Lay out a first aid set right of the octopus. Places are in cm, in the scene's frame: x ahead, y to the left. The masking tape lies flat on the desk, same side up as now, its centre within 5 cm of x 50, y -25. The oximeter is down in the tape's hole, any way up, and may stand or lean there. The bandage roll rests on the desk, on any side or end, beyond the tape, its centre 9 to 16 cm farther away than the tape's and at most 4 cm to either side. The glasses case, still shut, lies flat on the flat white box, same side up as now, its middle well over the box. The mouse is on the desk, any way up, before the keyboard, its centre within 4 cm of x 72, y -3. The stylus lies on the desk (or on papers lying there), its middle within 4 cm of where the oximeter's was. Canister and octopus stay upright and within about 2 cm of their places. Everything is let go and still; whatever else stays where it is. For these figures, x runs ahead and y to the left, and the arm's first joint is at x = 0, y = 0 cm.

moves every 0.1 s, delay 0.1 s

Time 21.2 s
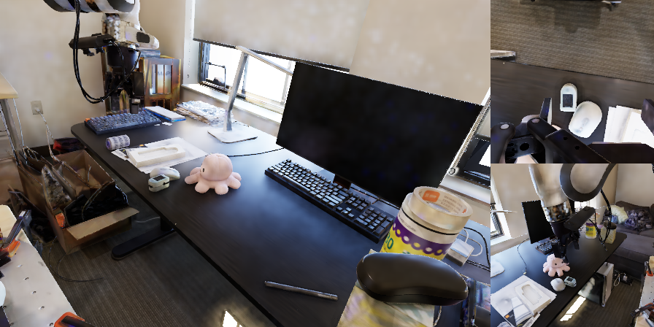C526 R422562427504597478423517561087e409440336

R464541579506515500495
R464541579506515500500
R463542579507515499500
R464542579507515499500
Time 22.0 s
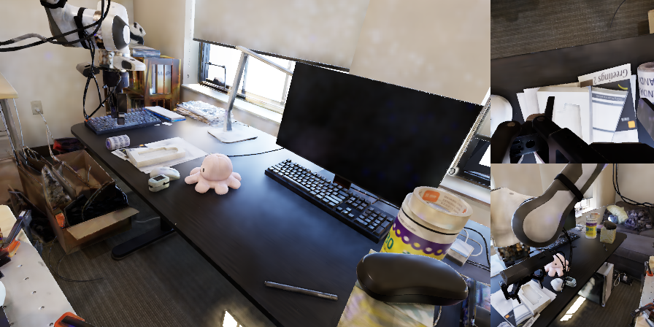C526 R398584468499600492443506582081e415462369

R472539571506513498495
R476534563506511498495
R487523544504508498500
R496514528502505498500
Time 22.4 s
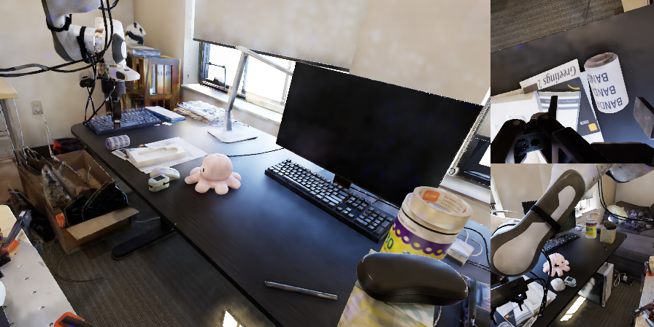C526 R388595486498600498452501588076e410477380

R503506516501503498500
R506501509500502498500
R505500505
R504500502
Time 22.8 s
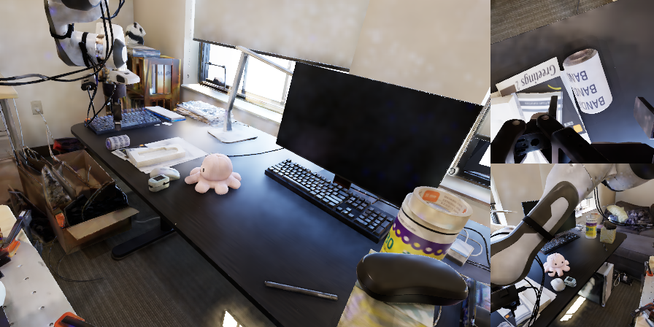C526 R387597491498600500455499589076e409483383

R503501500
R501502499
R500502499
hold
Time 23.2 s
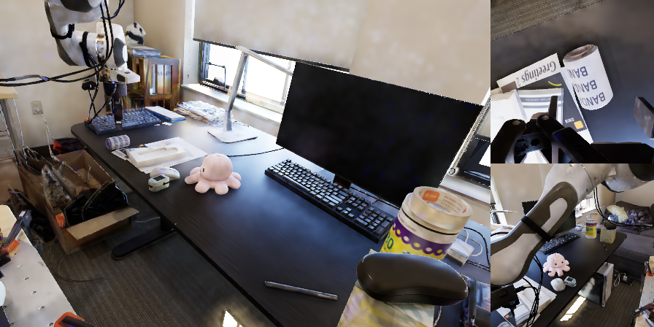C526 R388597492500600499456500590076e409483384

hold
hold
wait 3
R498504499500485500500
R496509499500469500500
